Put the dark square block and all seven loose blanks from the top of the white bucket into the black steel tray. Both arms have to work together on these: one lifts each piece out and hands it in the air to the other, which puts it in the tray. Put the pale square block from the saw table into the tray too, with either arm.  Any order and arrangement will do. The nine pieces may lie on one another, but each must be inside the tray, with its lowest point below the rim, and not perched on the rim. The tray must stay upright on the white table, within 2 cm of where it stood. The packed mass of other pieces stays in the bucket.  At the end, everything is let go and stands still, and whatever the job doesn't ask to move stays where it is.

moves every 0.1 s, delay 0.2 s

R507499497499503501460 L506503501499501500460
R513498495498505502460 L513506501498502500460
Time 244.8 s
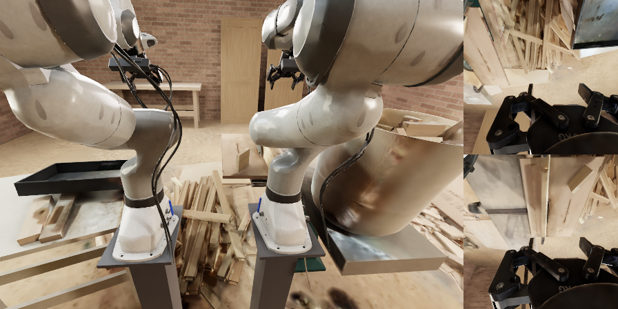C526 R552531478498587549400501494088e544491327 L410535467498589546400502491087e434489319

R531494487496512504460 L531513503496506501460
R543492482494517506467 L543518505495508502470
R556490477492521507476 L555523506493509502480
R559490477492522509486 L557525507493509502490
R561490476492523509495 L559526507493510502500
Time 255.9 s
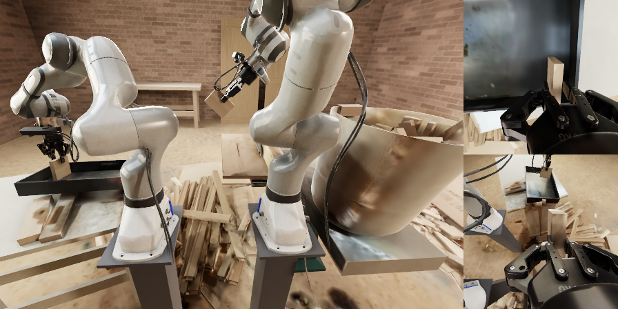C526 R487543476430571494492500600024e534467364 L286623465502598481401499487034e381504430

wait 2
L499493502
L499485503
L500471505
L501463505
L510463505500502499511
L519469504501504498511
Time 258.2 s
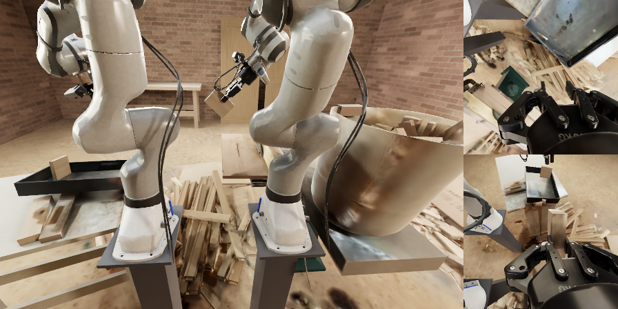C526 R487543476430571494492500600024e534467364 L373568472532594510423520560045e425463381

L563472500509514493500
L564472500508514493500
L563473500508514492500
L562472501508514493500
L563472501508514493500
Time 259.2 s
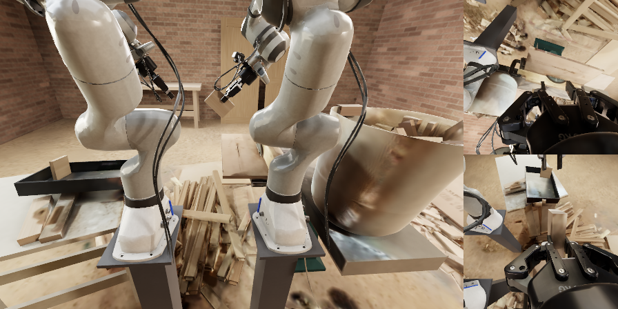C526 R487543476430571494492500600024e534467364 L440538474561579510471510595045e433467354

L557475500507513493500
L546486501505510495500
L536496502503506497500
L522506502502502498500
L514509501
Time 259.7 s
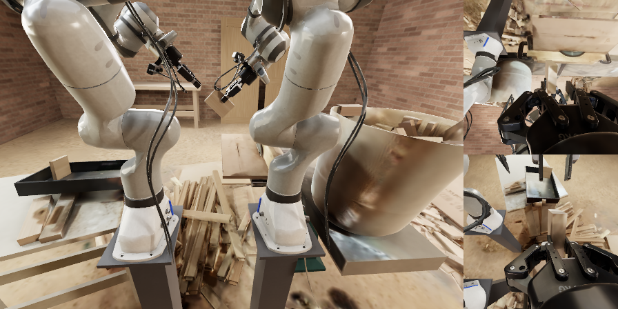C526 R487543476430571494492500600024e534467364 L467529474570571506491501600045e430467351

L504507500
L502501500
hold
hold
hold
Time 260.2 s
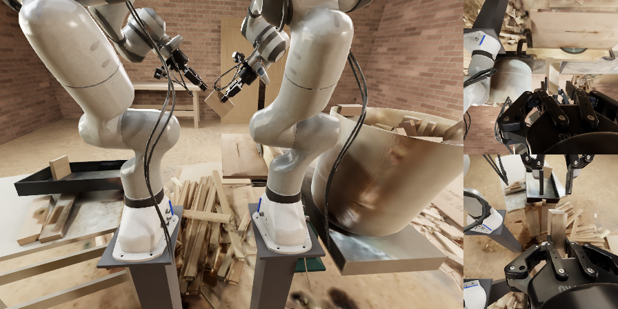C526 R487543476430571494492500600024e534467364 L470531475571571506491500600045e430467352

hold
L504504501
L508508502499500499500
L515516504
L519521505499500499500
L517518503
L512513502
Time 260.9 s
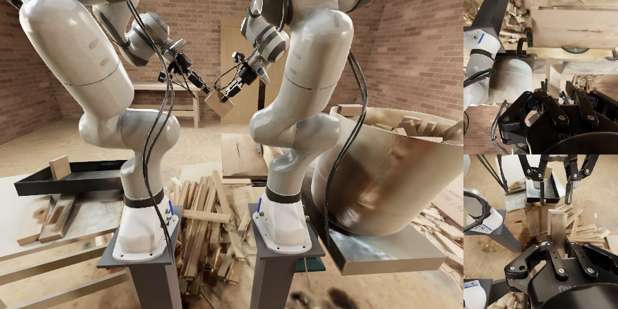C526 R487543476430571494492500600024e534467364 L475537475571570505492502600045e430466354

L507506501
L506506501
L504504502500499500460
L502503501500500500460
L501501500500500500460
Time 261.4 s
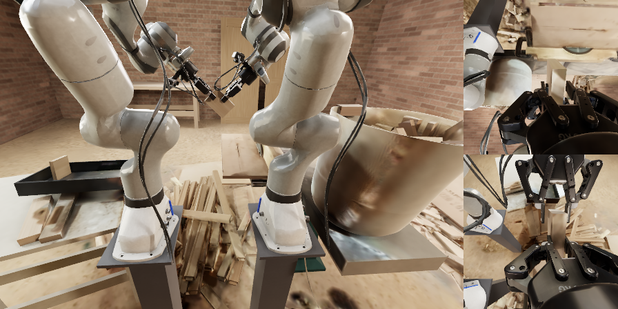C526 R487543476430571494492500600024e534467364 L480541476572570505491502600042e430466356

L500501500500500500468
L500501500500500500476
L500500500500500500476
L500500500500500500476
hold
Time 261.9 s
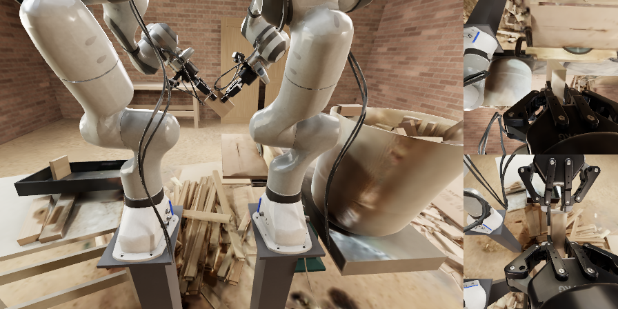C526 R487543476430571494491500600024e534467364 L480541476572570505491502600024e430466356

R501499500500500501520
R501498500500500501520
R501498500500500501520
R501500499500500500512
R505496499 L493498500
R510492500 L486496500
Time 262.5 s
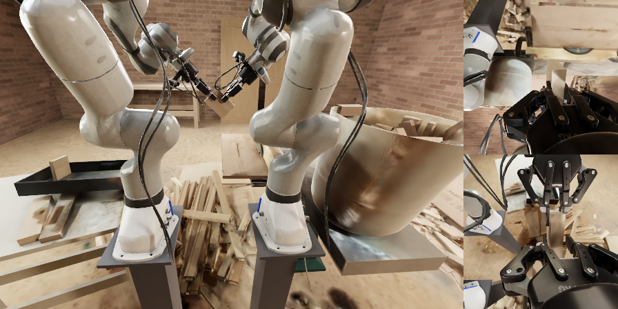C526 R487542476429571494492500600044e534467363 L480541476572570505491502600024e430466356

R522481500 L466494498499499501490
R531474500 L452493496498497502490
R544475499497499496493 L439501496493492505490
R551482497496498494493 L437510497489488507490
R558489496494498492495 L437516500487485509490
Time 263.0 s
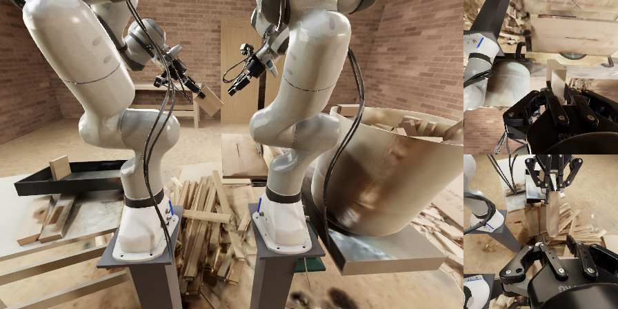C526 R497534477430571495492500600043e534467363 L464540476570571507486504599024e430466356

R563491496494498492500 L436517502486484510490
R565493495494497491500 L436518501485484510490
R563492495494497491500 L437517501485484509490
R563492495493498490500 L437518501486484509490
R564492495493498490500 L437517501486484510490
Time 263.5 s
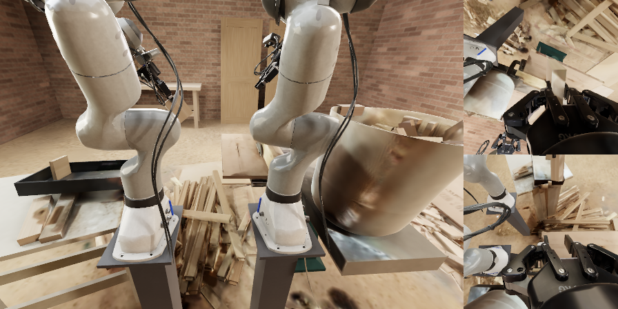C526 R528529475441580486490510599037e537465370 L431548476555583506456523587024e431465362

R564492492493497491500 L436517501487485510490
R563493489493497491500 L436517502488485509490
R562493484494498491500 L436518501489485509490
R561493480494498491500 L436518501489485509490
R560495475493498491500 L437517502490485509490
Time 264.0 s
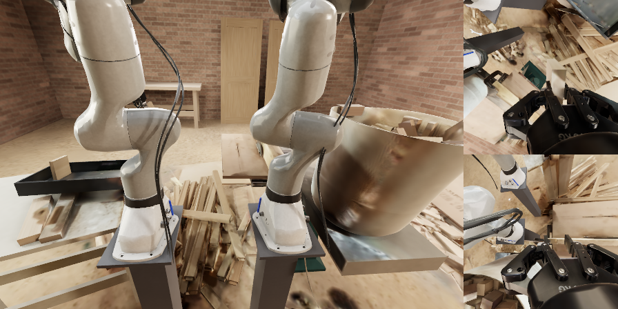C526 R561525471456586475490522597037e542463381 L397558477540592500429531563024e427463377

R559497473493497491500 L436517502490485509490
R555498468494497491500 L436517501492486509490
R553498463494498491500 L436517501492486508490
R549499458494498492500 L436517501493486508490
R547500456494498492500 L436517502494487508490
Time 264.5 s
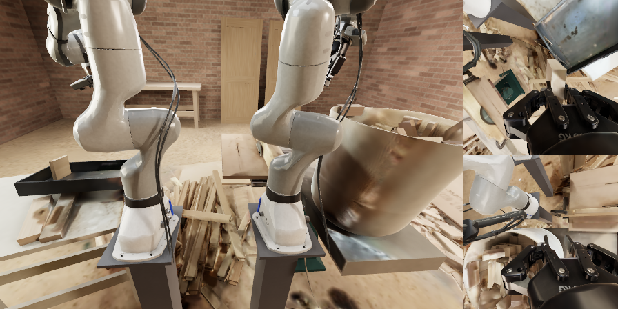C526 R594523455473589464491535593037e545463384 L360569477524597492409526532024e417466395

R543502452494498492500 L436517503495488509490
R541503450495498492500 L436517501495488508490
R539504449495498492500 L436517502495487508490
R540504449495498492500 L436517502495487508490
R539503449495498492500 L437518502495488509490
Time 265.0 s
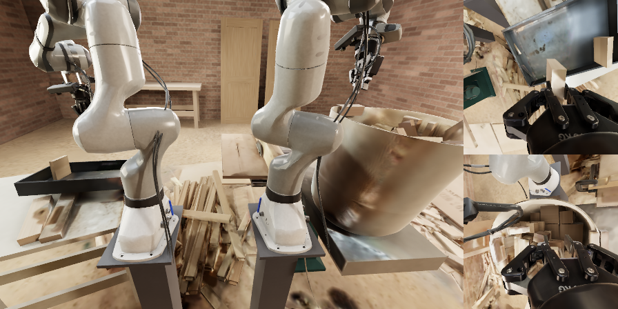C526 R616523431487588455495545589037e543463379 L327579478512598488401513507024e405474412

R539503449495498492500 L438518501495488508490
R534506453496499493500 L453526499496491506490
R531509456496499494500 L467532496497493504490
R520514467497499496500 L487537495499496502490
R511518476498499498500 L496536494
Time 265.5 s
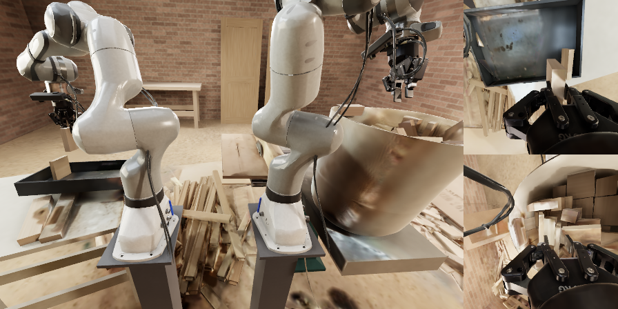C526 R635526406499586448499552586037e540464372 L300592477503598481401501488024e394487424

R503516486 L501525495
R502511490 L500515496
R500504495 L500504498
R500501498
hold
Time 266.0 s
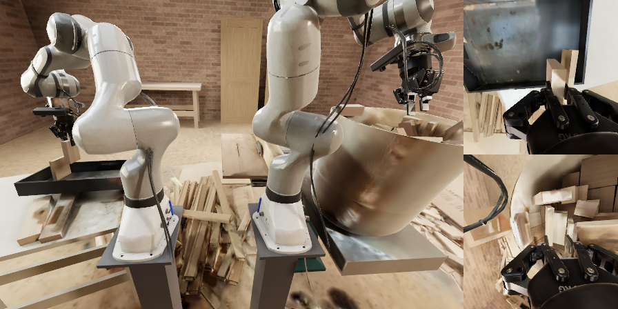C526 R638533399500585447499553585037e539465369 L299604475502598481401500487024e391492427

hold
hold
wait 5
R500506495 L500505500
R500512492 L499510499
R501522486 L498520498
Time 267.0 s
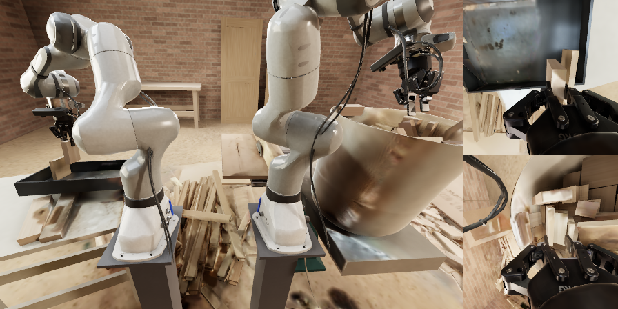C526 R638533398501585447499553585037e538465368 L300604475503598481401500487024e390492428

R501527483 L498527498
R500530480 L499529497
R500530482 L499527497
R500523486 L499519497
R501518489 L499514498
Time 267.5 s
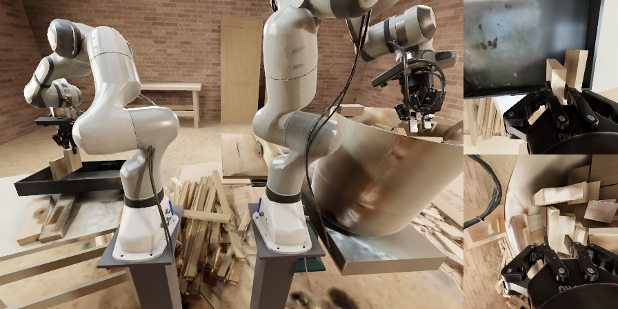C526 R638546390500584446499554584037e537466366 L300616473503598481401500487024e389495429

R501511493 L500509499
R500509494 L500508499
R500505497500500500464 L499506499500500500517
R500503498500500500464 L499504500500500500517
R501501500500500500467 L499501501500500500517
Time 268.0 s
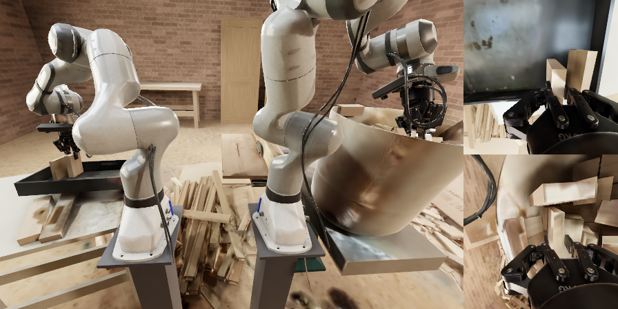C526 R638552386500584446499554584034e536466365 L300622472503598481401500487024e387497430

R501501500500500500476 L499501501500500500509
R501501500500500500483
R501501500500500500483
R501501500500500500483
hold
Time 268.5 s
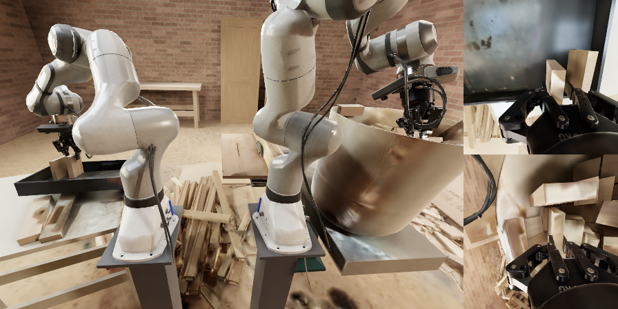C526 R638553386500584446499554584018e536466365 L300622472503598482401500487041e387498430

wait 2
R500494503 L500494501
R500487507 L500487502
R499476511 L500474504
R497469512 L500466505
R498457512 L504467504500501500500
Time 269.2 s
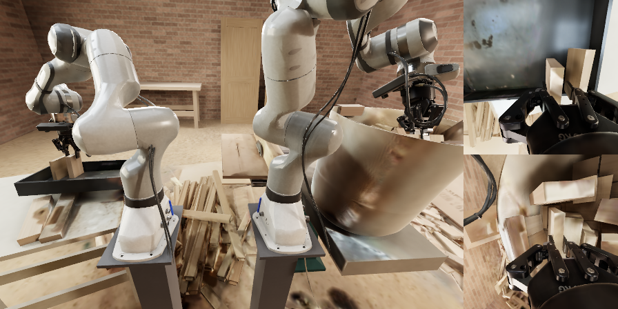C526 R639549388501584446499554584018e537466365 L299617474503598482401501487040e388496429

R498448511 L508473503500502500500
R497436513 L525476500503506498500
R496433514 L541474499505510495500
R489440523501501503490 L554471497508513494500
R482450530503501505490 L555473498509514494500
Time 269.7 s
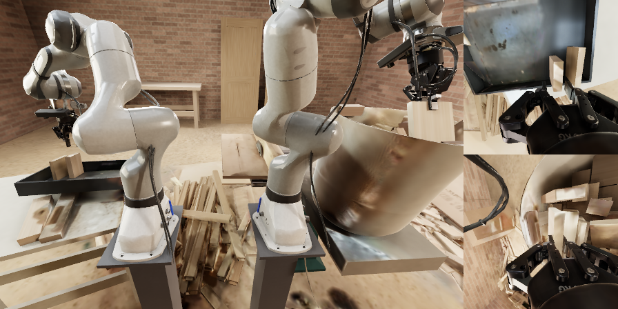C526 R639522394502584446500554584018e538465368 L308602476506599485400505496040e395486423

R471470544504501507490 L557476498508513494500
R464483551505502509490 L557476498508513494500
R458494556505503510490 L556475498508514494500
R459494556506502509490 L557475497508514494500
R458494555506502509490 L556475498508513494500
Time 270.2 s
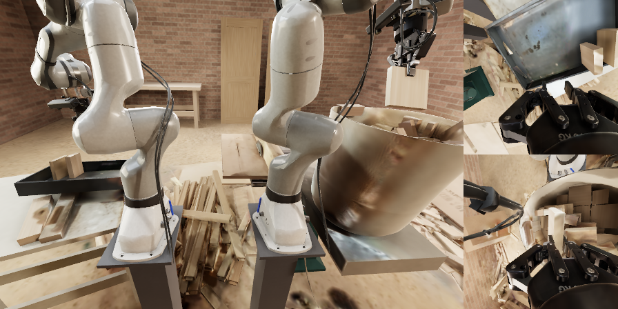C526 R626508413491587452496548588018e541464375 L335589476514599497403514521040e407472407

R457493555506502510490 L557475499508514493500
R456495554506502510490 L557475497508514493500
R455497553506502510490 L556475497508513493500
R449499548506502510490 L557475498509513494500
R446501545506502510490 L556475498508514494500
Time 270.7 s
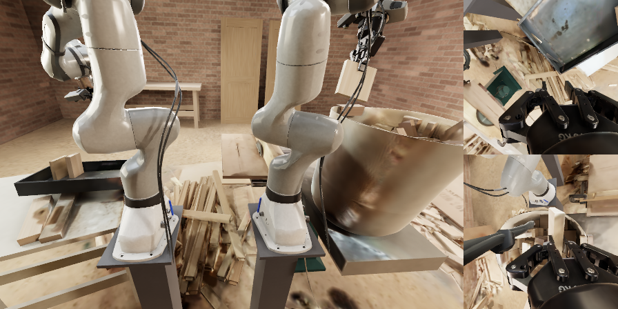C526 R603507445474589463492536593018e546463385 L367574476528596507416521550040e421464388

R443505540506501509490 L556475498508514494500
R441508536506501509490 L556474498508513493500
R438512530506502509490 L556475497508513493500
R437513525506502509490 L556475497508514494500
R435516519506502508490 L555475498508514494500
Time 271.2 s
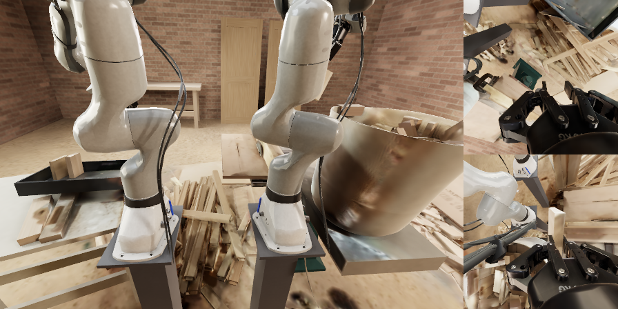C526 R575511466458586473489525596018e544463385 L396560475542590512435520573040e430463371

R434518516506502508490 L555475498508513494500
R433520511505501508490 L555476497507513493500
R433521507505501507490 L556476498507514493500
R433522505505501507490 L556475499508514493500
R434522502505502507490 L554475499508513494500
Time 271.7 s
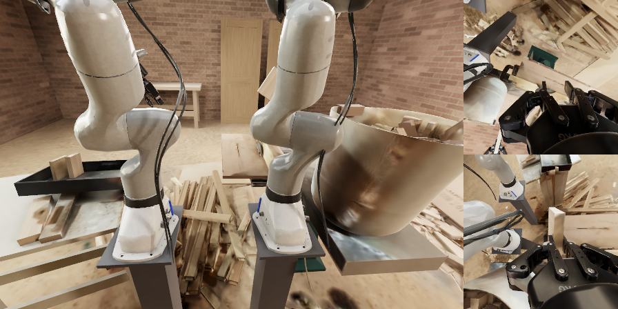C526 R542522474445582482489515598018e539464376 L426546475556582512459515590040e433465358

R435523501505502507490 L555475497508513494500
R434523503505501507490 L555476497507513494500
R435522502505501507490 L551479498507512494500
R437522502504502507490 L546481499506511495500
R447518502504502505490 L536492500504507496500
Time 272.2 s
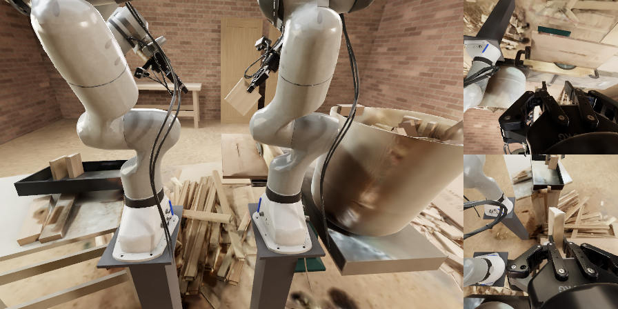C526 R509534475435575489490505599018e534466366 L455532474567574508484504599040e431467352

R455514501503501504490 L528502500502504498500
R471506501502500503490 L516510501
R481504500502500503490 L511510501
R491500500 L504506501
R495499499 L501503500
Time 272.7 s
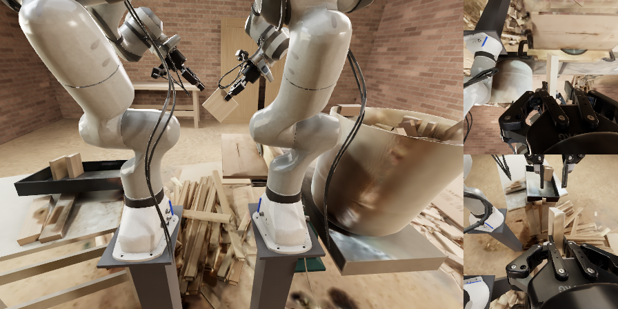C526 R490542476430571494492500600018e534467363 L468532474571571505492501600040e429467352

R497497498
R498497499
R498497498
R498498498
R498498498
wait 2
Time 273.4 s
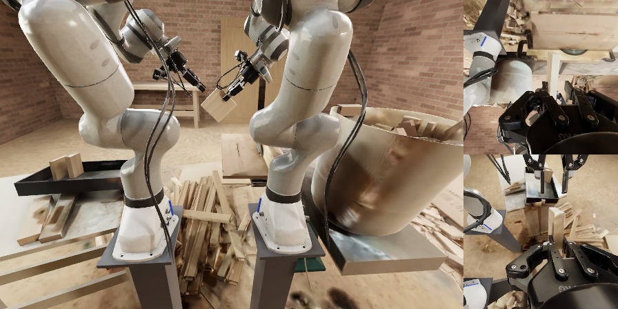C526 R489542476430571495492500600018e534467363 L468532475571571506491501600040e429467352

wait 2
L504504501501501500500
L508508502
L516515504
L521519505
L518516504
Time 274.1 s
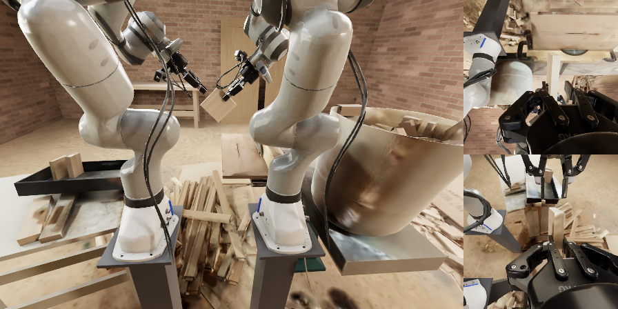C526 R489541476430571495492500600018e533467363 L470535475570571505492500600040e429467353

L513511503
L508506501
L507506501
L505504501500501499460
L503502502500501499460
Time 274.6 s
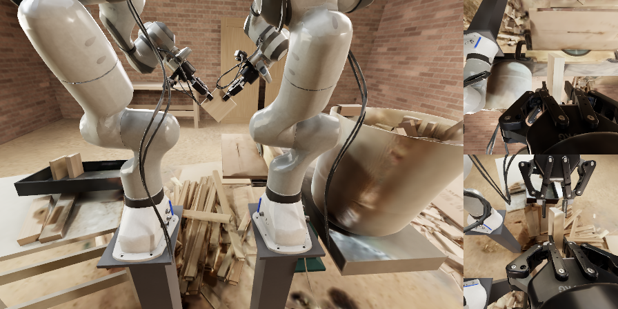C526 R489541476430571495492500600018e533467363 L477541476570571505492500600040e429466355

L502500501500500499463
L502499501500500500473
L502499500500500500481
L502499500500500500481
L501499500500500500481
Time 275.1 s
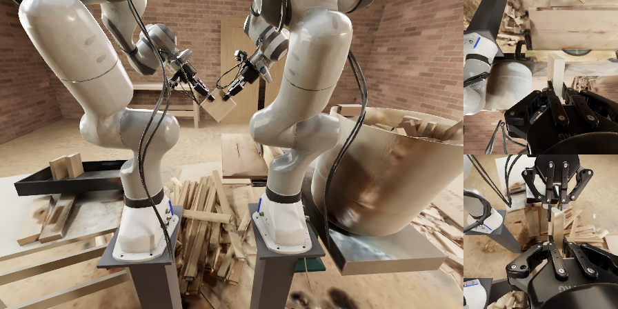C526 R489541476430571495492500600018e533467363 L478542476571571505493500600018e429466356

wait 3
R500500500500500500520
R500499500500500500520
R500499500500500500520
R501499501500500500511
R506495501 L491499500
R511490501 L483497499
